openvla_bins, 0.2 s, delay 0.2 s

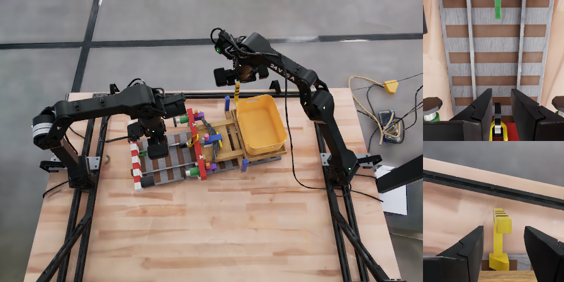R 100 -217 1051, -4 19 98, 98 -19 8, 33. L -171 -2 940, 1 42 91, -21 -89 42, 15. Camera 1017, -1 -43 -90

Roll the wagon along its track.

123 143 113 127 121 106 109 128 128 128 128 128 128 46
